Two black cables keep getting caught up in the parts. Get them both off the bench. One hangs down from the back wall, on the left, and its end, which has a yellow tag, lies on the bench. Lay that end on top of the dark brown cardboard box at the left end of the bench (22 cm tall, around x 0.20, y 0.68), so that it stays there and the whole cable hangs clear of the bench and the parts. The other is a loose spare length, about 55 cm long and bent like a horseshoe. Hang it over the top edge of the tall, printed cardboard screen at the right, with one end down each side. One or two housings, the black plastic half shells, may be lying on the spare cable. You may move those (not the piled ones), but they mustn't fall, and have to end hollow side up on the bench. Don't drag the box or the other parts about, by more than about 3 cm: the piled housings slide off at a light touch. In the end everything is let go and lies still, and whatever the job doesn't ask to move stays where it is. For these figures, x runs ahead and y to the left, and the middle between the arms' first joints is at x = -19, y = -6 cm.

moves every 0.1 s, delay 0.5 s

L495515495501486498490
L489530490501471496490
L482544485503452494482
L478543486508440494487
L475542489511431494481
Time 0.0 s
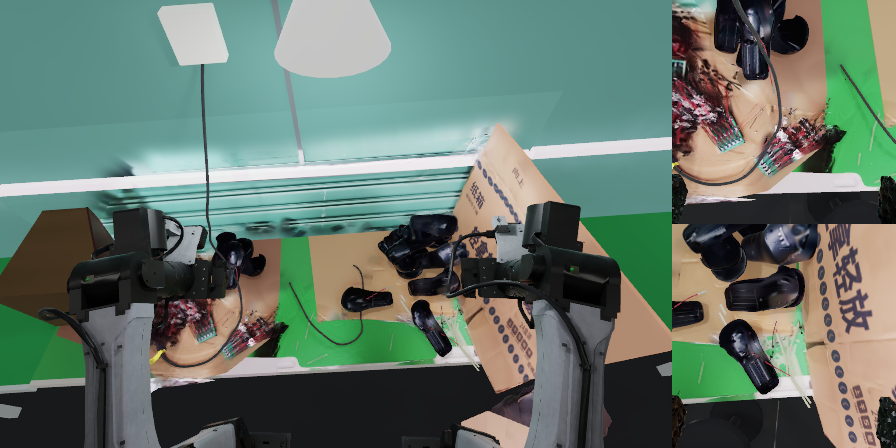C553 R568644323501589545600501496094 L429643324500589545600501499094

L472542492512427494487
L471542493513424495481
L471544491513423495487
L472546488512423496480
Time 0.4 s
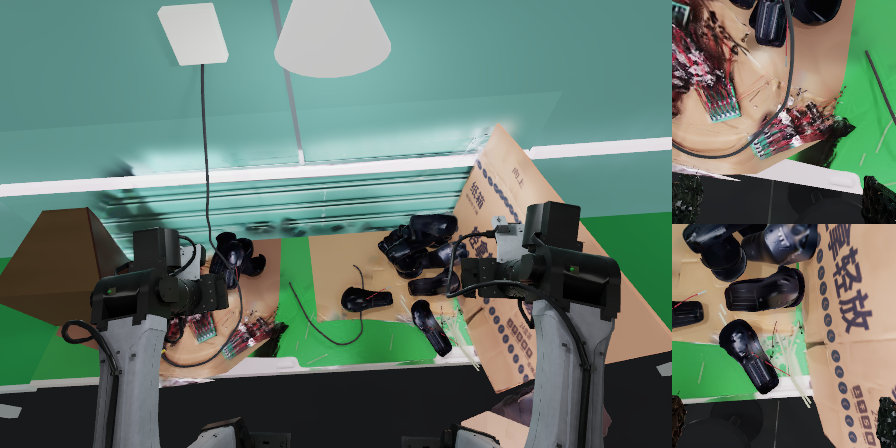C553 R568644323501589545600501496094 L427656319492592538597498526076

L472551486511423496486
L472560486509432496485
L472566485508441498492
L477559491508461500500
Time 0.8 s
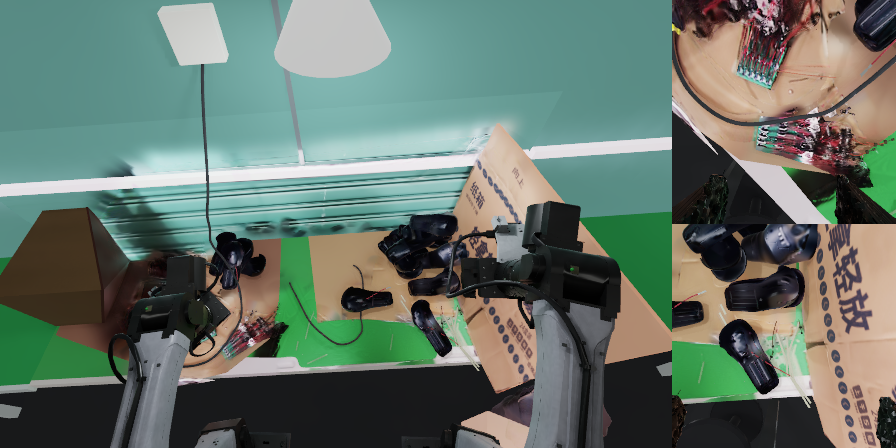C553 R568644323501589545600501496094 L421674312474593527559493581051

L482550499507477502500
L487528505507489504500
L489511507506494504500
L492501506505496504500
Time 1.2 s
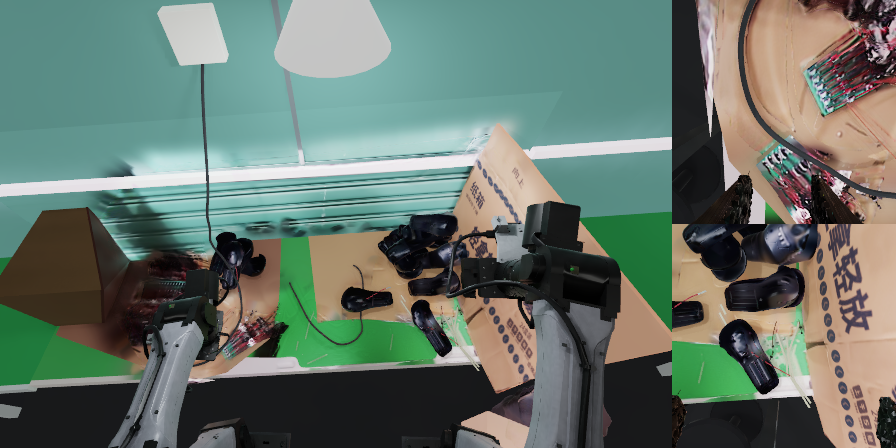C553 R568644323501589545600501496094 L415693307466594508494490599029

L493499501502496503500
L494500496500497503500
L495501494498497502500
L496501494498498502500
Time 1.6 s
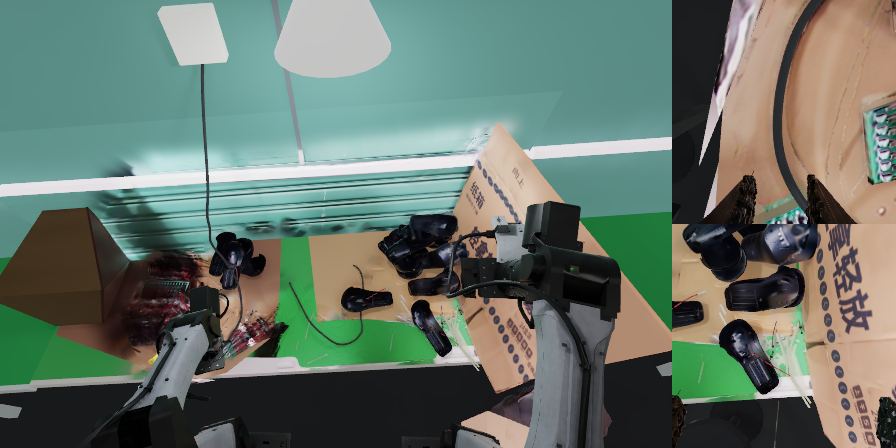C553 R568644323501589545600501496094 L411709304466594503470486594027

L497500495
L499501496
L500501497
L500500499
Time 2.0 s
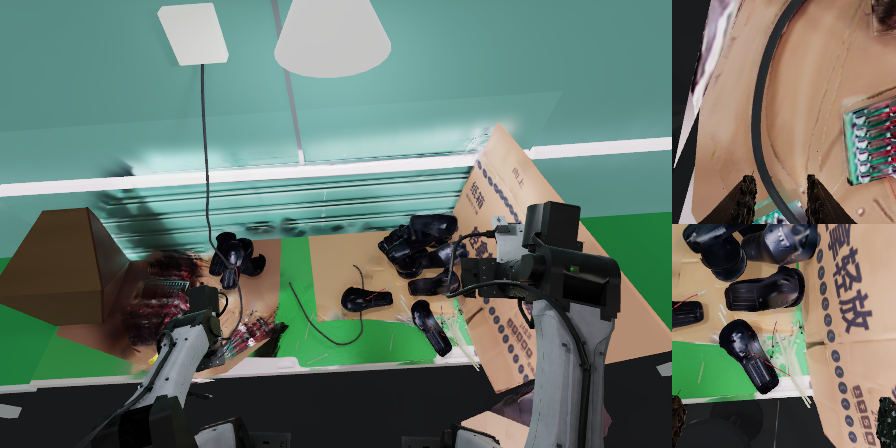C553 R568644323501589545600501496094 L410709306464593506469482593027

hold
hold
L501503497498500499500
L501506494497500499500
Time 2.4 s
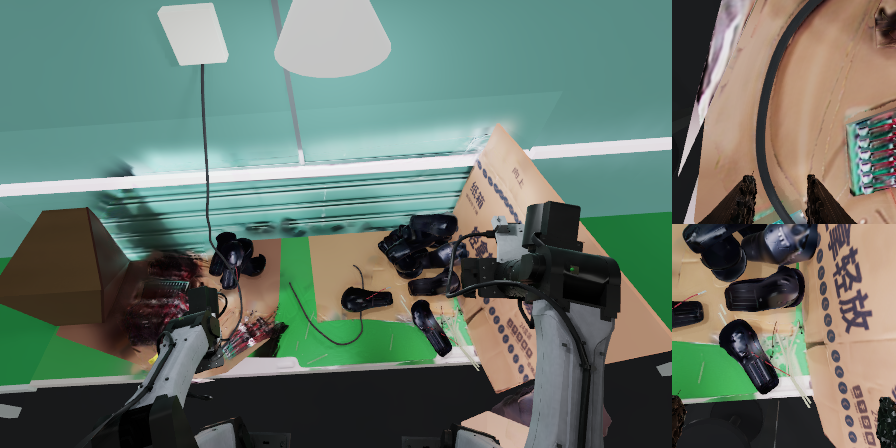C553 R568644323501589545600501496094 L409709305463593505468482593027

L499512493494499498500
L498515493491498497500
L497515495491498497500
L497510499494498498500
L497505503497498499500
L496504505498498499500
L496503507498498499500
L495501508499499499500
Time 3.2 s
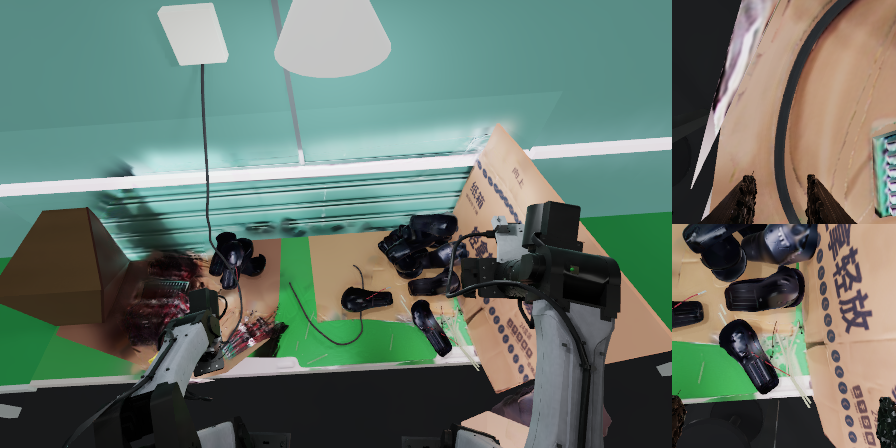C553 R568644323501589545600501496094 L409713303464593497466490593027

L497502507499499499500
L498504506498499499500
L499504505
L499503505
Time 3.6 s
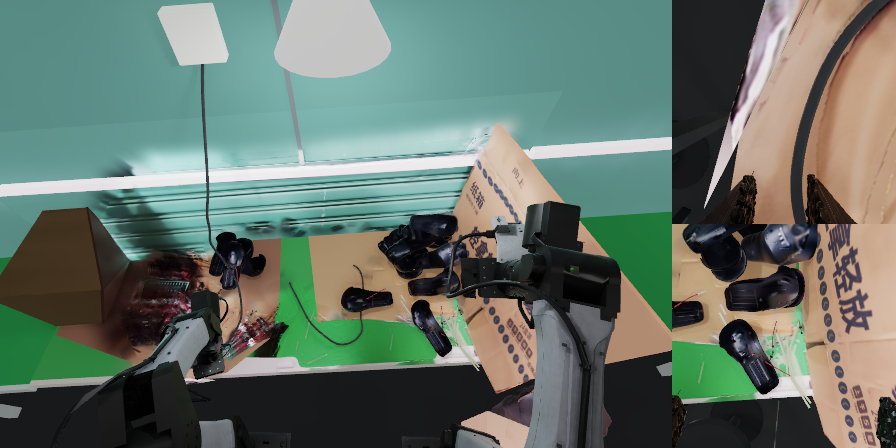C553 R568644323501589545600501496094 L409716300466594490464497593027

L501503504
L501503504
L501503504
L501503504
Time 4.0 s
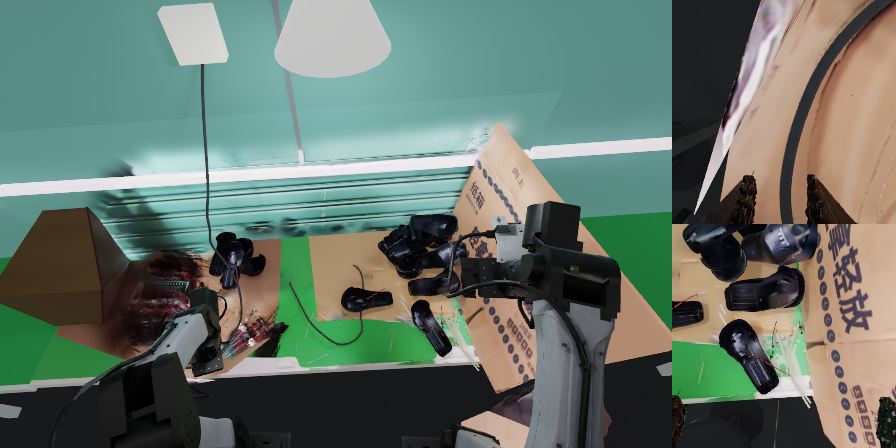C553 R568644323501589545600501496094 L407717301466593488463498593027

L501503504
L501503504
L501503504500499498473
L501503504500499498473
L501503505501499498491
L502503505501500498495
L502503505501500498495
L502503505501500498495
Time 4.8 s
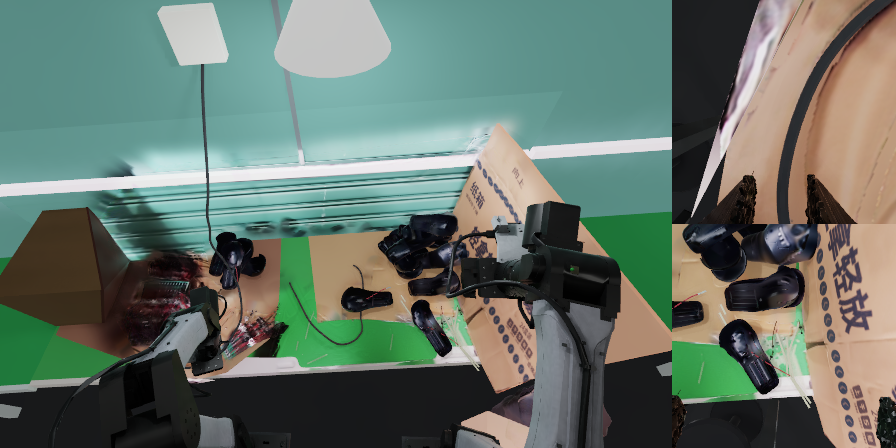C553 R568644323501589545600501496094 L407717301466593487463499593019

L502490501
L503478498
L503463495
L503449493
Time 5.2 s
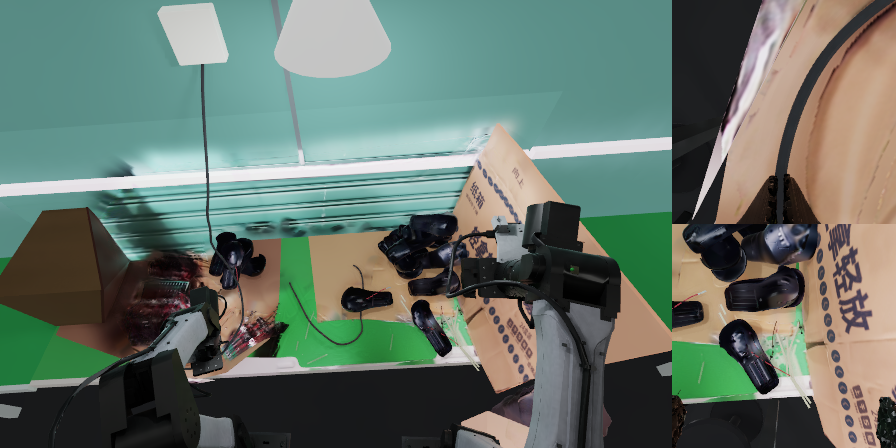C553 R568644323501589545600501496094 L407717301466593487462499593006

L500436492
L499429489497501497496
L493425488496505498496
L489423487496510500496
L482425489497518504496
L477426492498524508496
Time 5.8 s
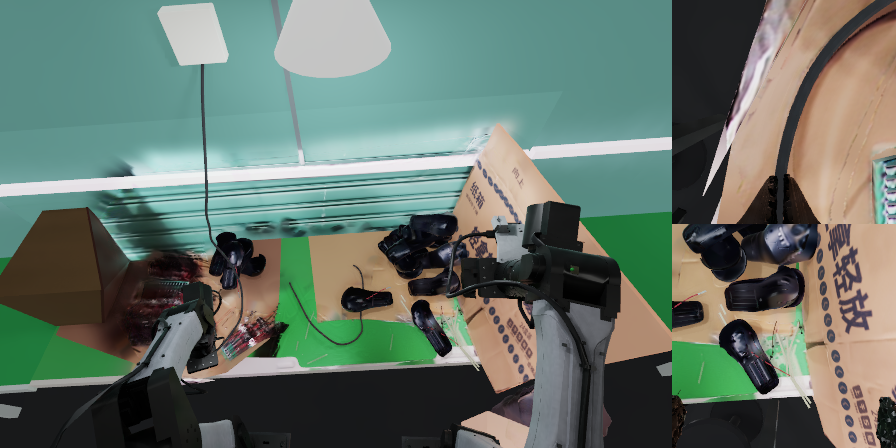C553 R568644323501589545600501496094 L406707302464593490461495592005

L470428497499530512496
L465428501500533515496
L462427506501536518496
L462426511503538519496
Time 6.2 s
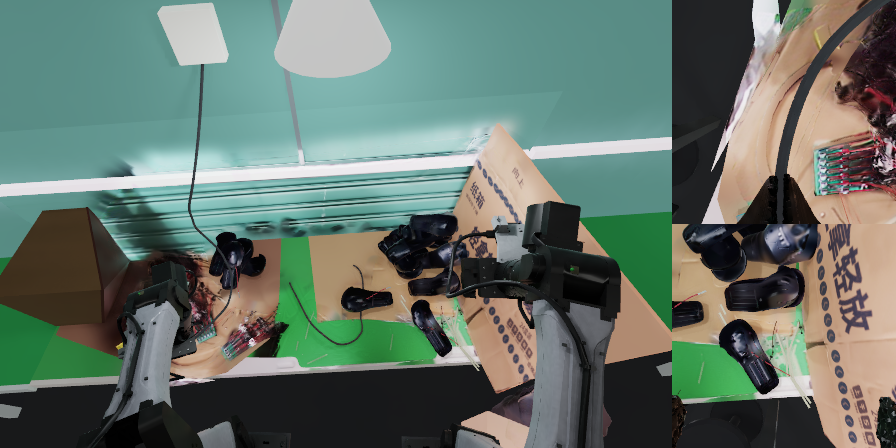C553 R568644323501589545600501496094 L400685304462592494462490592005

L462424518506539520496
L462420524510540520496
L467426527510538519496
L472435529510535518496
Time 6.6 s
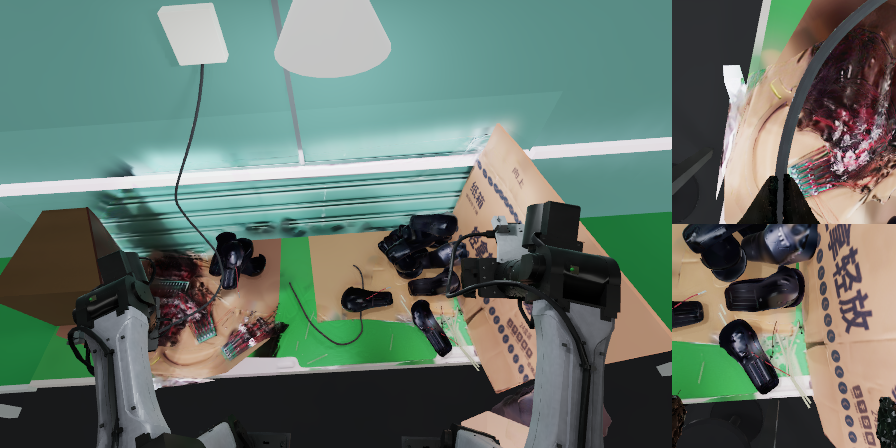C553 R568644323501589545600501496094 L389665303453588505483486598005

L484458528507528513496
L494472525506521510496
L500477521506515508496
L499476518506511508496
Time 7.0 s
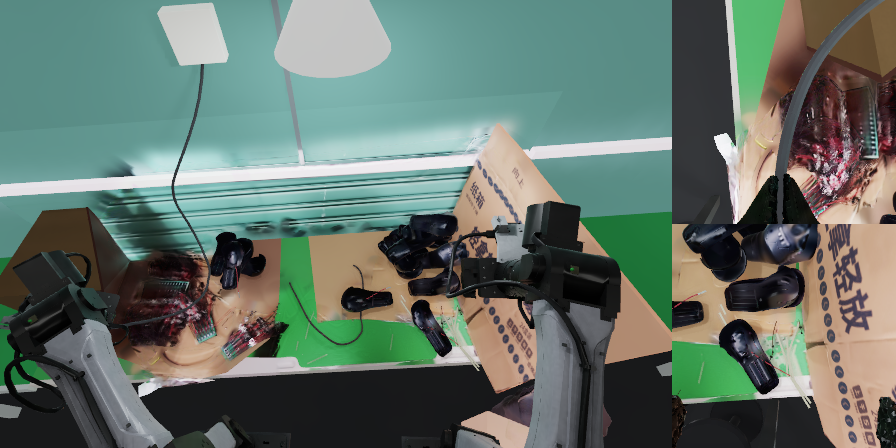C553 R568644323501589545600501496094 L376646303444580521512483598005

L498476516507508508496
L498476515507507507496
L498480513507506506496
L499485509505504505496
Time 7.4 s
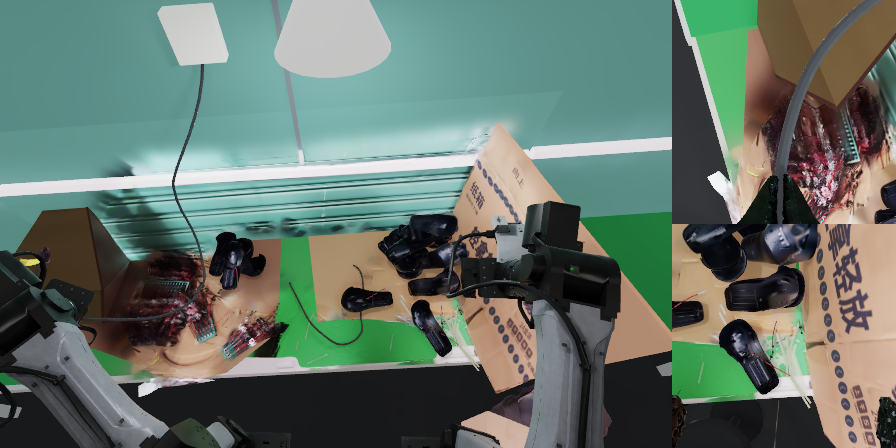C553 R568644323501589545600501496094 L370638306445576534532482593005

L499492505503502503496
L500495502
L500497499
L501498499
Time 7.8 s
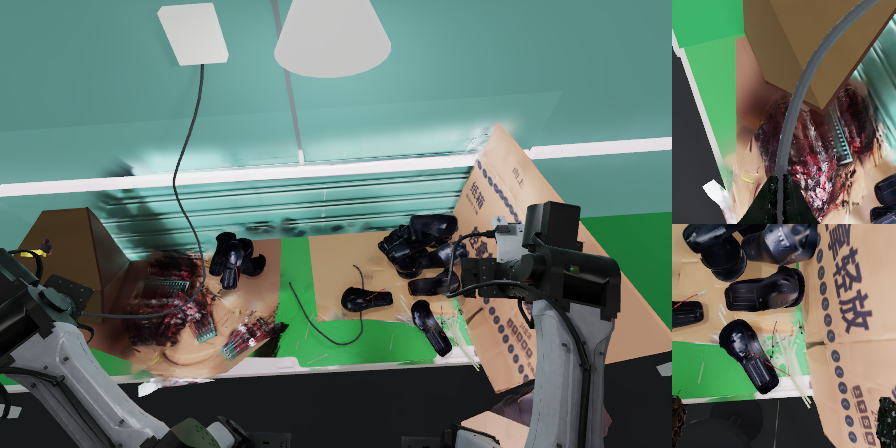C553 R568644323501589545600501496094 L370635308444573539538481591005

L501499498
L501499498
L501499498
L501499498
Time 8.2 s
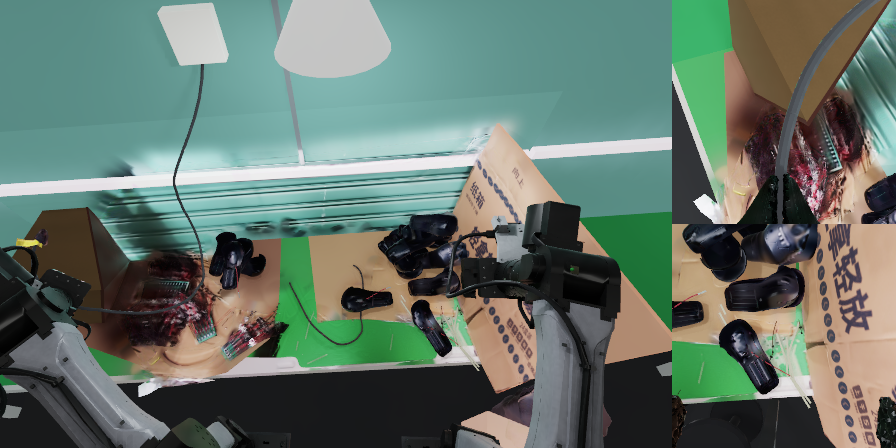C553 R568644323501589545600501496094 L369633310443570543541479589005

L501499498
L501499498
L501499499
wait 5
L486499508498501503496
L471498517497503506496
L451497530495504510496
L436501540493506512496
L428503543491506514496
L426501542491507516496
L426501540491506517496
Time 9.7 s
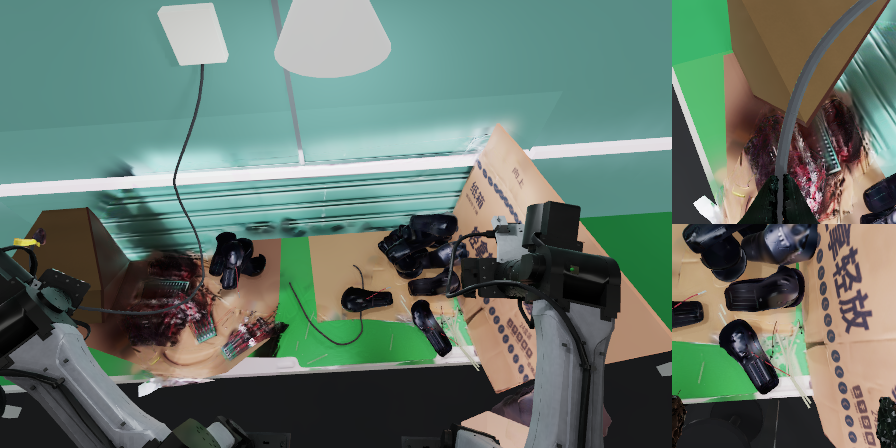C553 R568644323501589545600501496094 L369631311442569543542479589005

L425503539491506517496
L428517538489506515496
L429530536487506513496
L437549530485505509496
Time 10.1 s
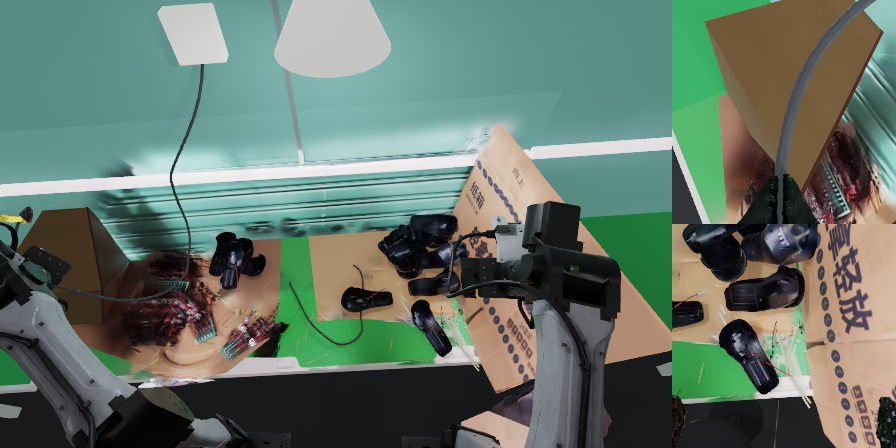C553 R568644323501589545600501495094 L352630323438565544549487587005

L442560526485504507496
L455566518485503503496
L463565514486502501496
R488511506499488499500 L473558508488502499496
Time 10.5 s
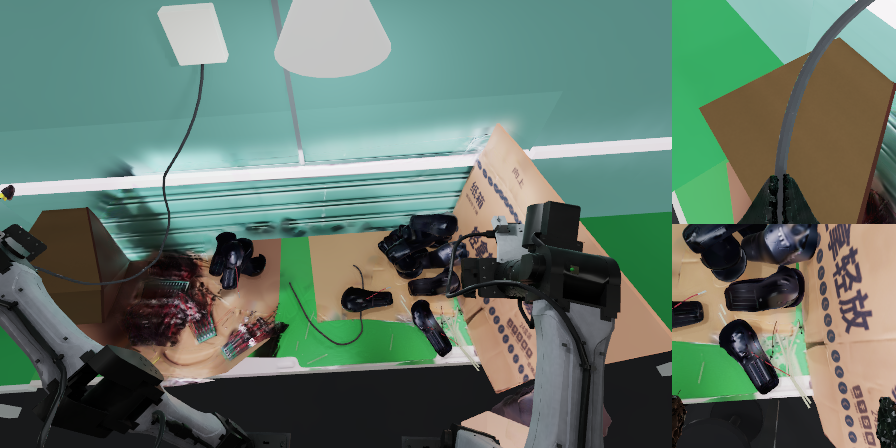C553 R568644323501589545600501495094 L331630336431558545555501584005

R476522512498476498500 L480553504490501498496
R459537520496459496494 L485538501493500498524
R448544526496447495494 L488530499494500499524
R443547531497438495494 L494513496495499500517
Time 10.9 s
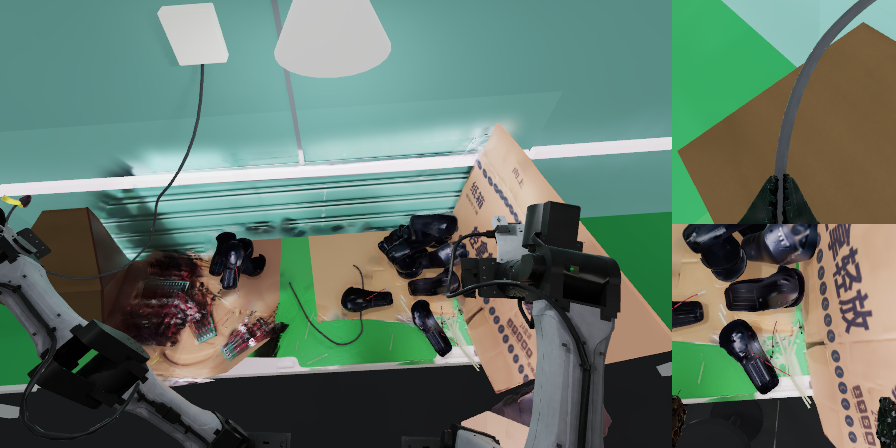C553 R568644323501589545600501495094 L317647344431560540559514580005

R442548531497434496500 L499497493496499501500
R442547530498432497495 L511483485499499500500
R440547528498430497500 L522469479501499500500
R440547526497431498495 L540464465504498497500
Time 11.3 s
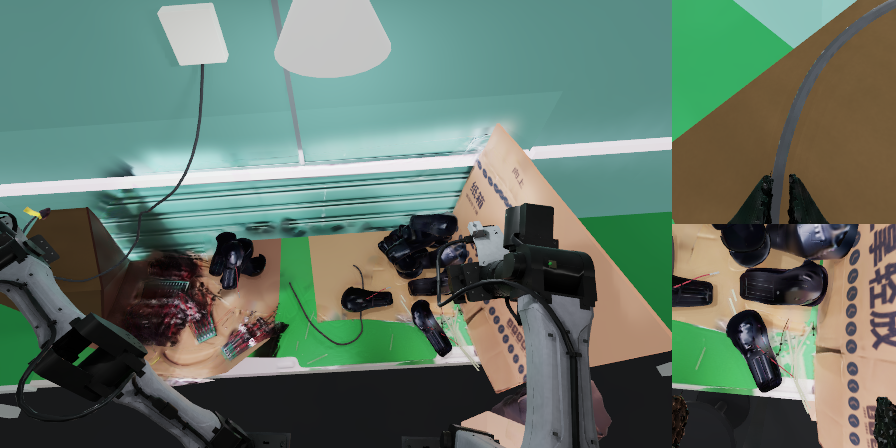C553 R561652325494591540598498519090 L313655346432563538560518578019

R440544526498433499500 L554464455507498494500
R448546523500443500500 L560471450510497491500
R455552515500453501500 L560478451512497489500
R469550506500470502500 L551490460511498487500
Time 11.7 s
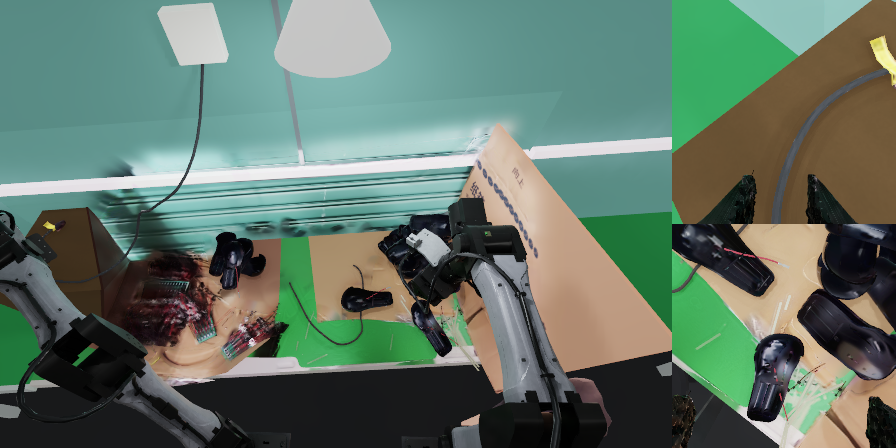C553 R544669335480595522567497574084 L313652345431561538560519578028

R480547502500482503500 L545500468508499486500
R489532498499491504500 L528514482504500487500
R492518497499495504500 L516526492500500487500
R492508497499496504500 L507531498498500488500
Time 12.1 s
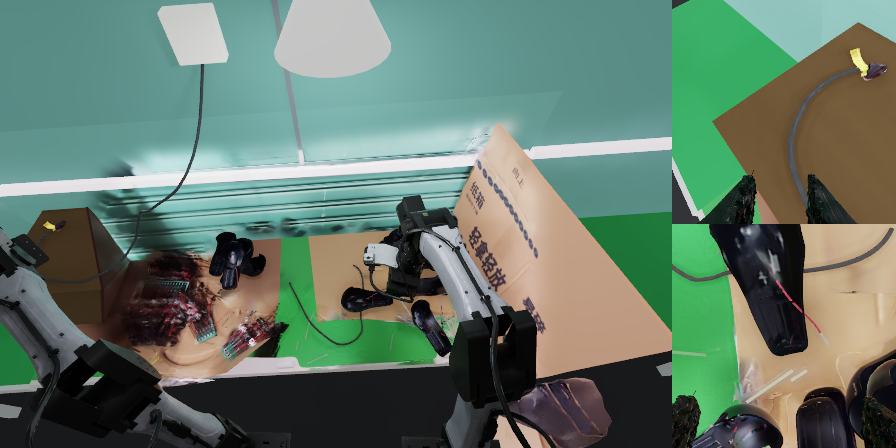C553 R527687343477597502512500599080 L330634332429556542558512581028

R493505494497497503500 L504531498496500489500
R494505491496497503500 L504530498496501490500
R494505490495498503500 L503529498496501490500
R494505491495498503500 L502525499497500492500
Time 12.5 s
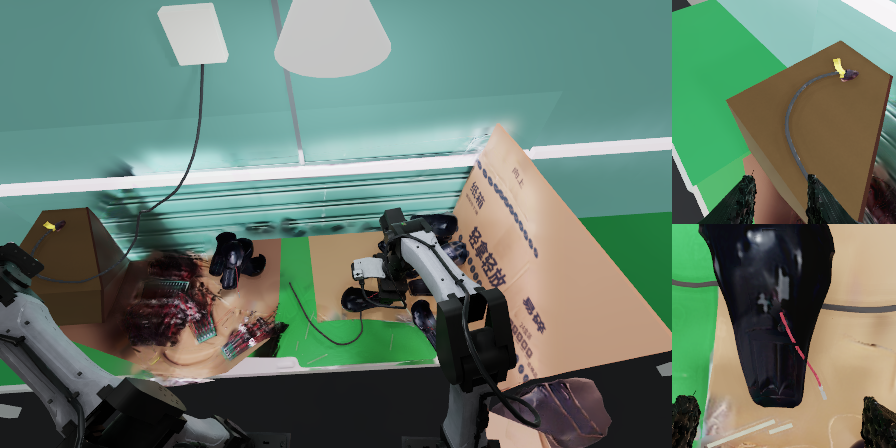C553 R522699345477597500493499600080 L342624322429552548556501583028

R495504492496498502500 L501516499498500494500
R498504493496499501500 L499511501498500497500
R499502494497500500500 L498507501
R501501495 L497505502
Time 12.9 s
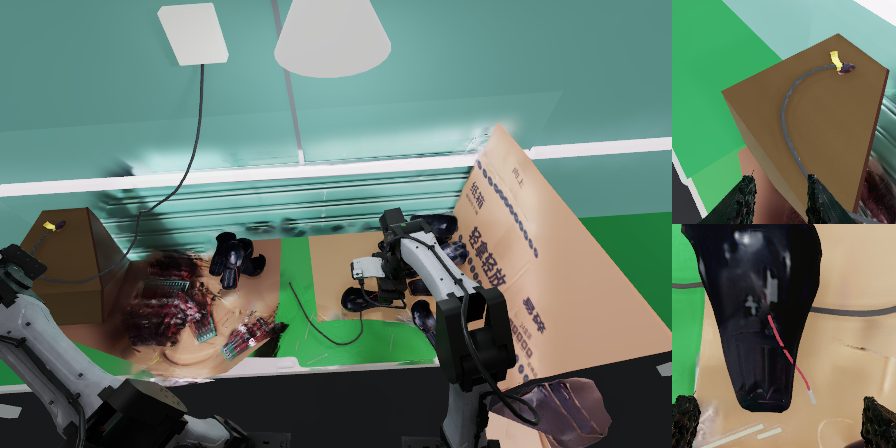C553 R521700346476597501492497600080 L343626322431555548557499582028

R502501495 L498503501
R502501496 L498502501
R501500497
hold
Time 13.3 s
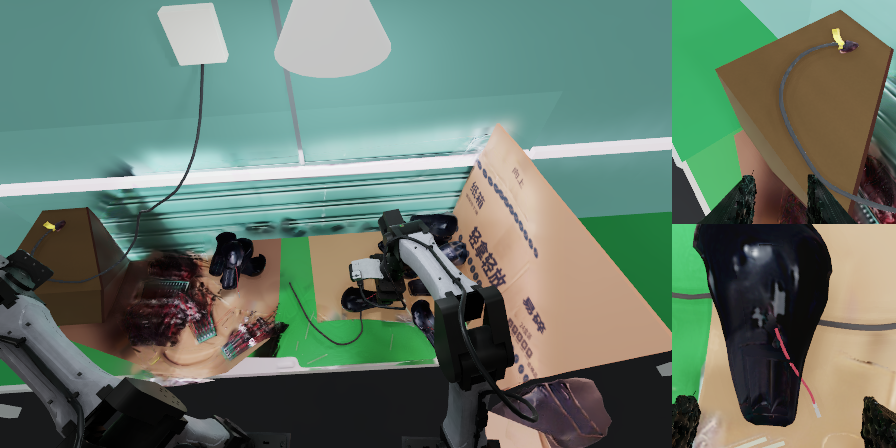C553 R520701345474596499490498600080 L344630321434559547557497582028

hold
hold
hold
hold
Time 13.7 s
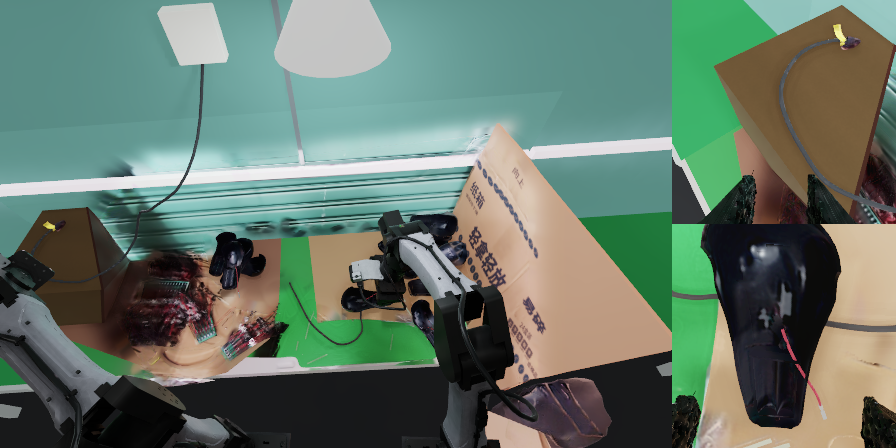C553 R520701344474596498490500600080 L343631322435560547557497582028

R498510499
R495520497
R493529498
R491530505503501500500
R492524512506501501500
R493518515507502501500
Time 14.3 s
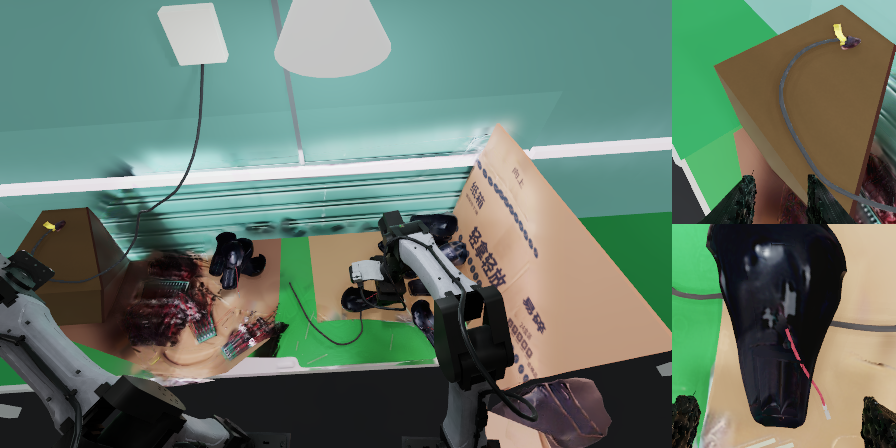C553 R520701343474596497490501600080 L343631322435560547557497582028

R495511515507502501500
R496510511505502501500
R497508509503501501495
R498507507503501500495
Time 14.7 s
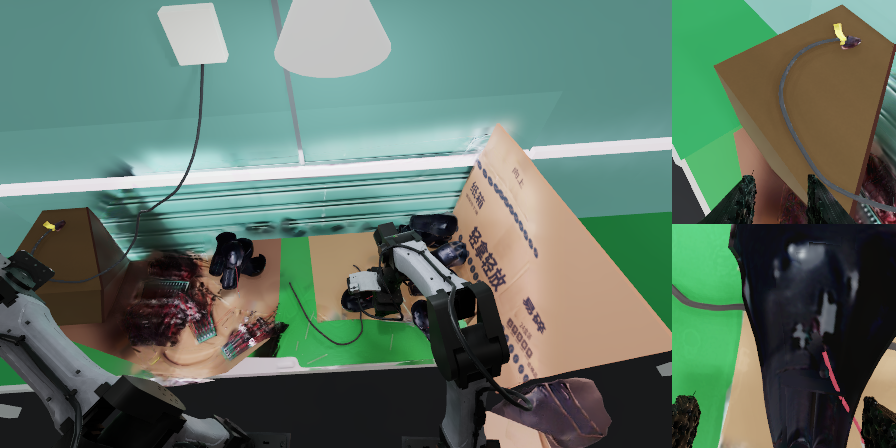C553 R518710338475597491489506599080 L343631322435560547557497582028

R498505505502501500492
R498503505502501500492
R499503506502501500492
R499503506502501500492
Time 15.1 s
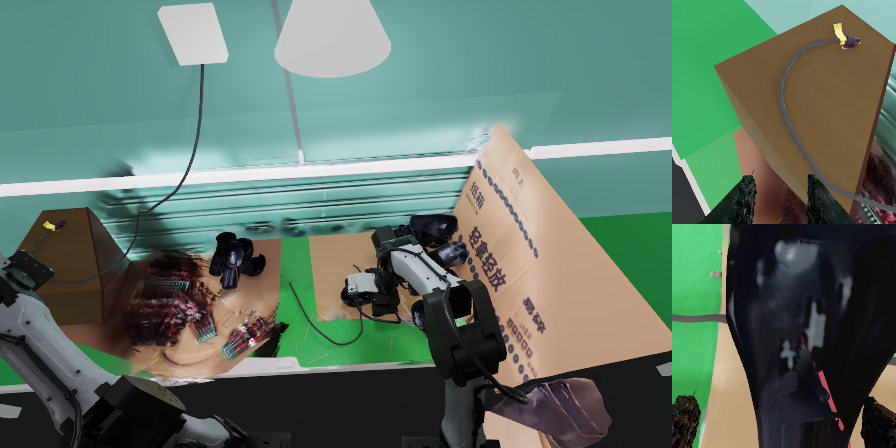C553 R517712341474597495489502599079 L343631322435560547557497582028

R499502505502501500492
R499500504502501500492
R500500503502501500492
R500500502501500500492
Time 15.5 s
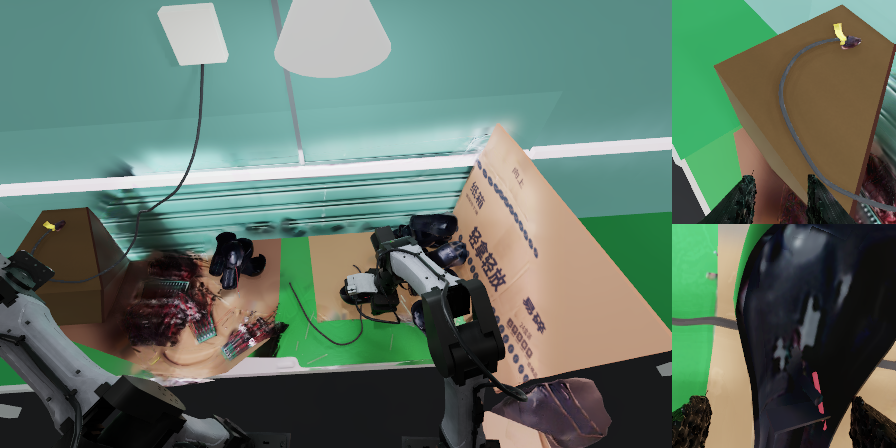C553 R517713341475597495489502599068 L343631322435560547557497582028

R501499501501500500492
R501499501501500500492
R501499501501500500492
R501498500501500500492
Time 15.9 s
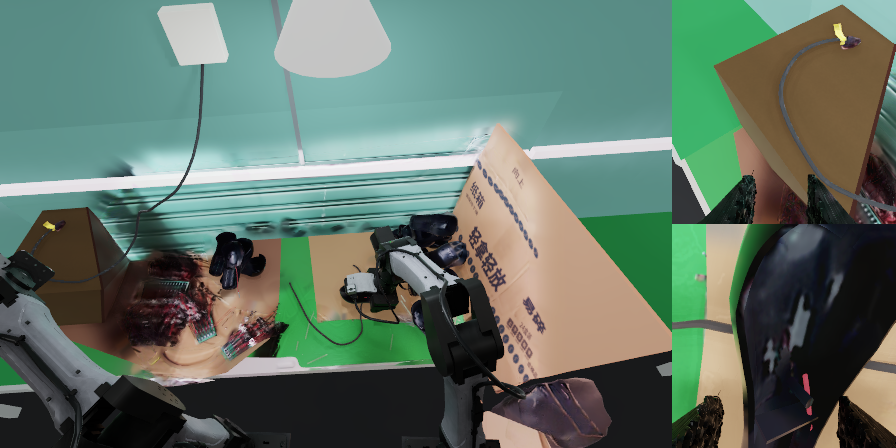C553 R516714342474597496490501600056 L343631322435560547557497582028

R501498501501500500492
R501498501501500500492
R501498500500500500492
R501498499500500500492
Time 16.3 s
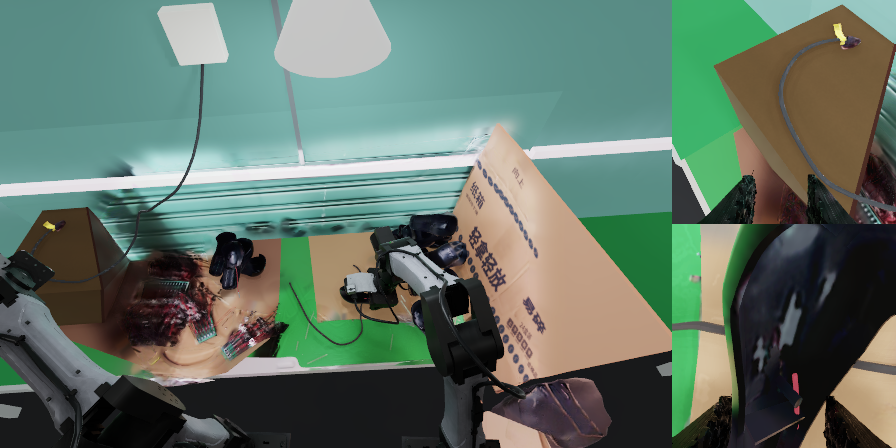C553 R516714342474597497490501600044 L343632322435560547557497582028

R501498499500500500492
R501498499500500500492
R501498498499500499493
R501498498
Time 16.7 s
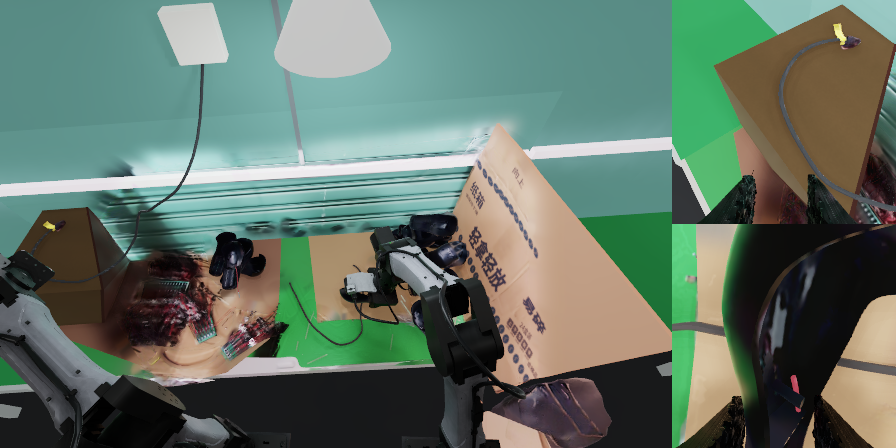C553 R516715342474596498491500600033 L343631322435560547557497582028

R501498499
R501498499
R501498499
R501498499
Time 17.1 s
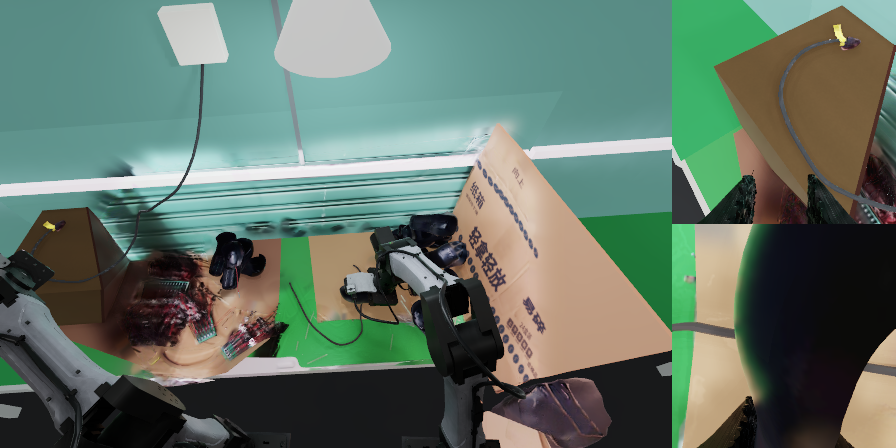C553 R516715342474596498491500600024 L343631322435560547557497582028

R501498499
R501498499
R501498500
R500498501
R500498501
R500498502
R499485503
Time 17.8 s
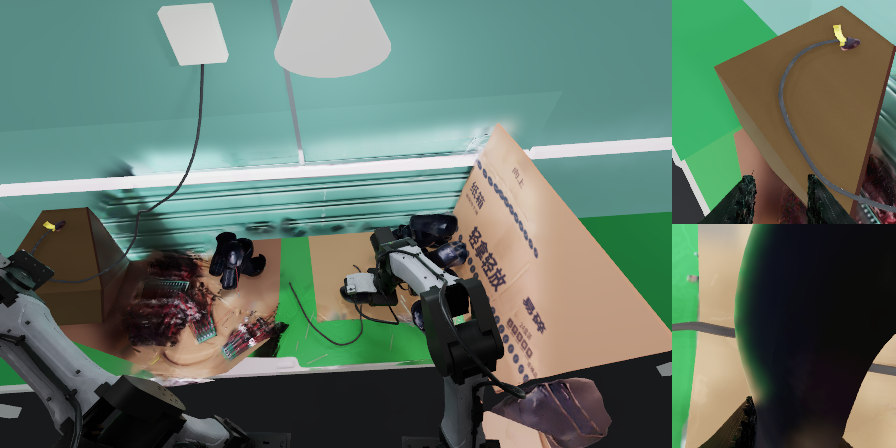C553 R516715342474597497491500600023 L343631322435560547557497582028

R499471504
R495458507502503501500
R491451508503506502500
R480459513502517501500
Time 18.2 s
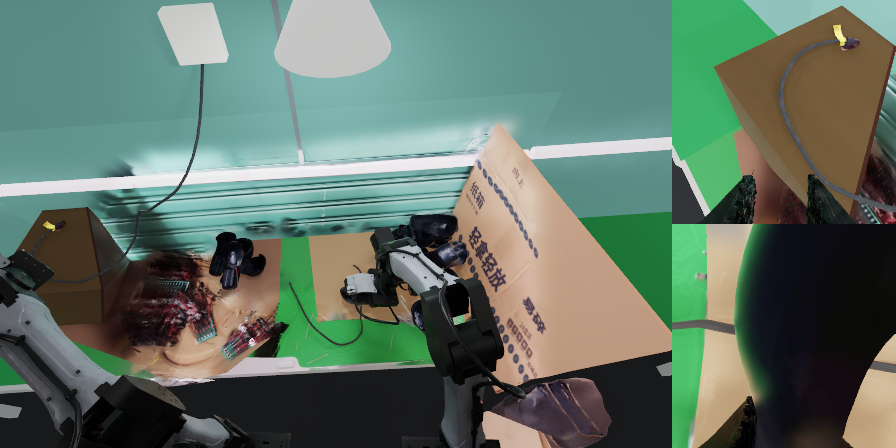C553 R517715341475597496491502600023 L343631322435560547557497582028

R470472516501527501500
R462487521500536501500
R460498525499541501500
R461506530498544501500
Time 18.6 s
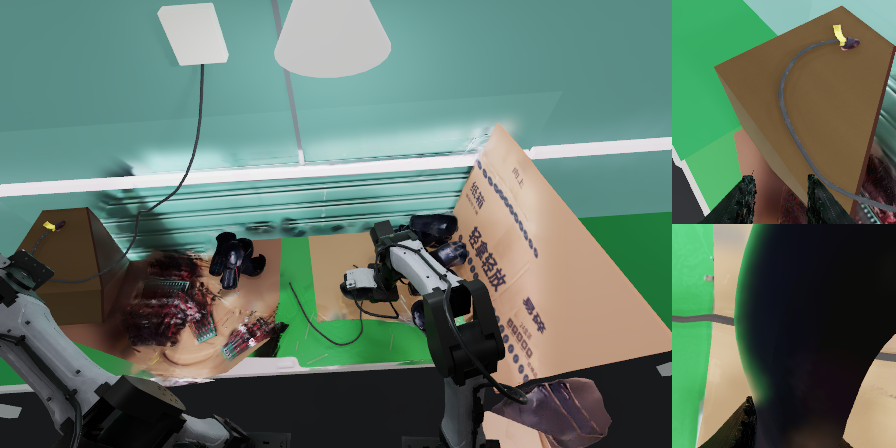C553 R516707343475597496492502600023 L343631322435560547557497582028

R462513535499546501500
R462514537500547501500
R461511539501547501500
R463509538502544501500
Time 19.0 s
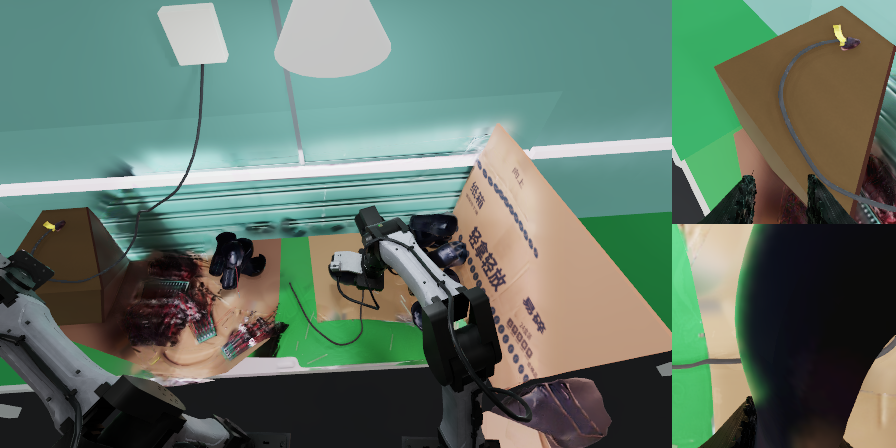C553 R507696347475597505514499599023 L343631322435560547557497582028

R467510534502541501500
R482512521500529500500
R494513513499519499500
R502512508499511499500
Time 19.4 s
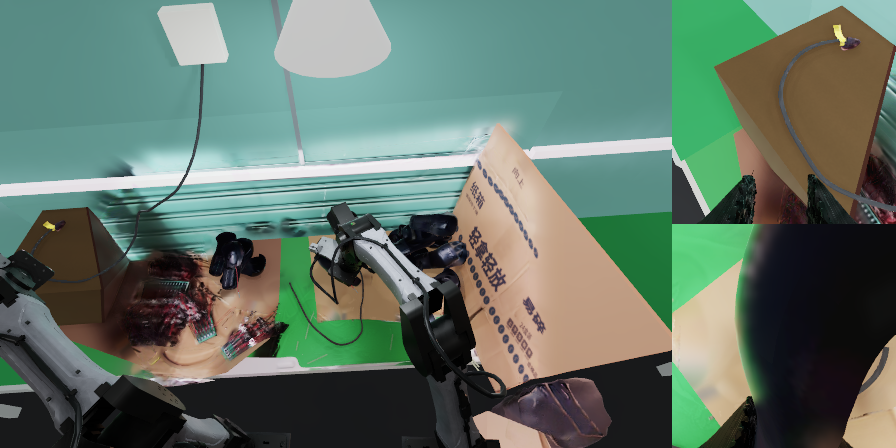C553 R494697354479597512552501586023 L343631322435560547557497582028

R502511509501507499500
R500511510502504500500
R499511510502503500500
R499511509
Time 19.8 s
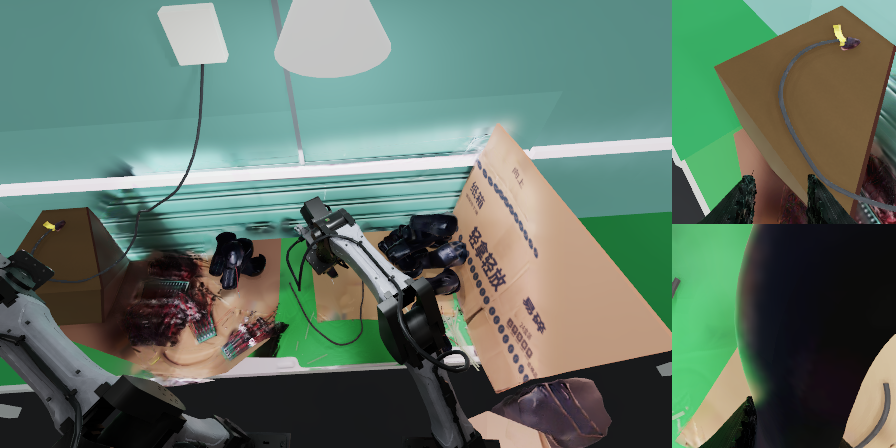C553 R484697362483596520577500564023 L343631322435560547557497582028

R498509508
R497503508
R496498507503500502500
R497497505
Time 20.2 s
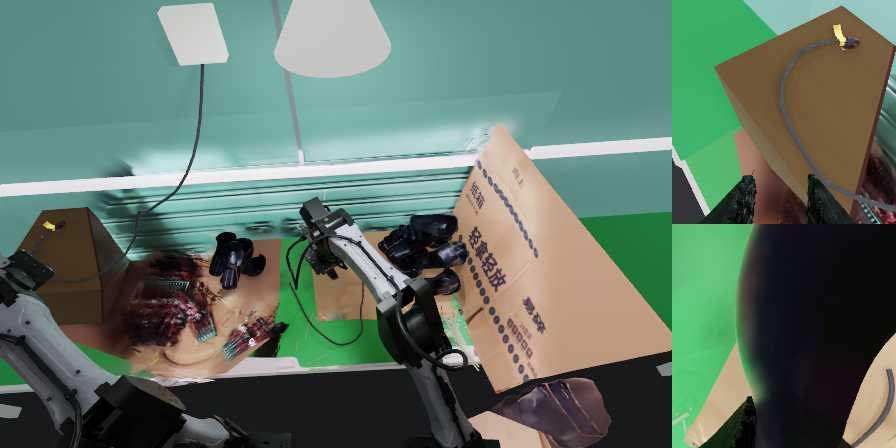C553 R484697361485597519581500559023 L343631322435560547557497582028

R498497503
R499498501
hold
hold
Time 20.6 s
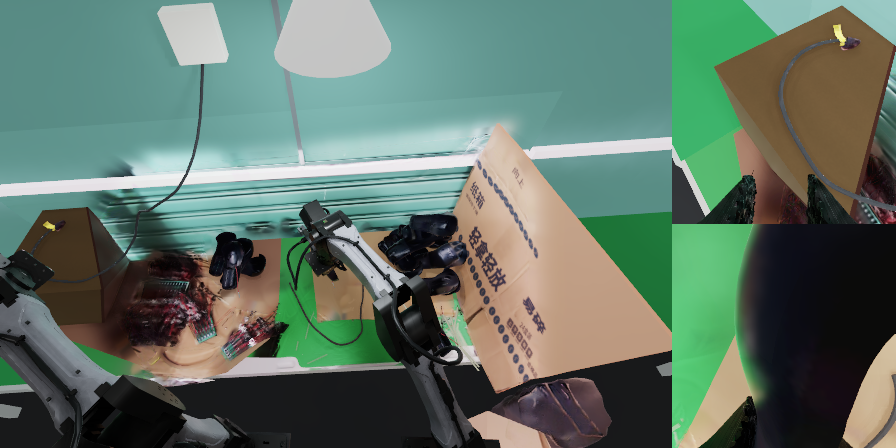C553 R484700362486597519582500558023 L343631322435560547557497582028

hold
hold
hold
hold
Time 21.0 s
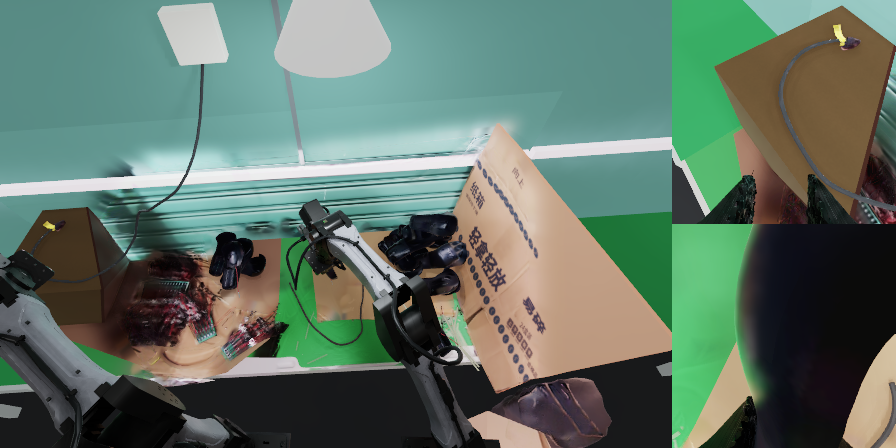C553 R484700363485597521582500558023 L343631322435560547557497582028

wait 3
R501502502505496496500
R503506504509492492500
R506510507513489487500
R506508507516486485500
R503500510520484485500
R503494513522483485500
R504488517524483486500
R504487520525483486500
R504488520525483485500
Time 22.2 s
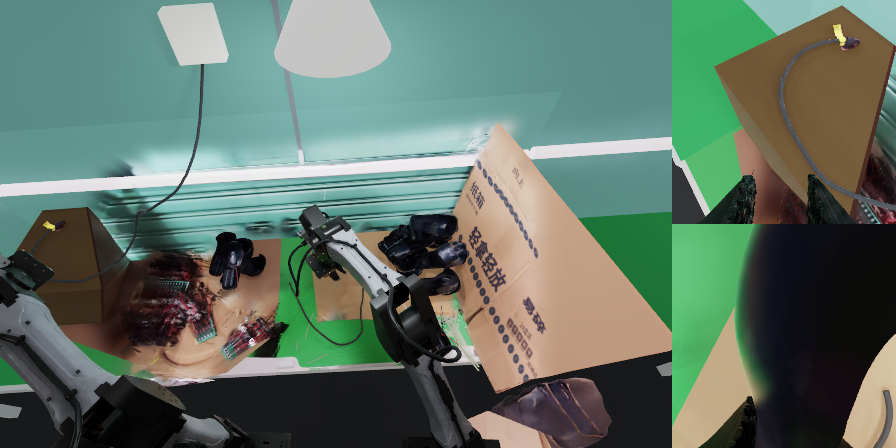C553 R486706364492597524578491562023 L343631322435560547557497582028

R503489520525483485500
R502488519524484486500
R501486518523485487500
R500485517519490491500
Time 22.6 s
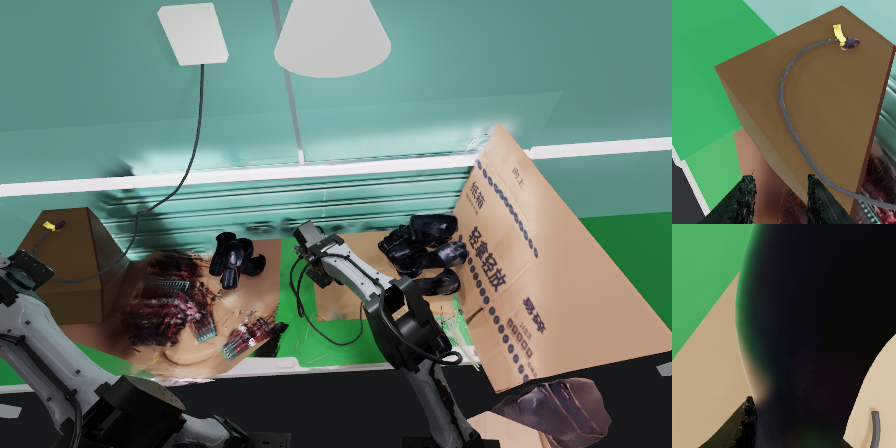C553 R487711365501593537565471570023 L343631322435560547557497582028

R500489513514494495500
R500492509509497497500
R500495505507498498500
R501495503505499498506
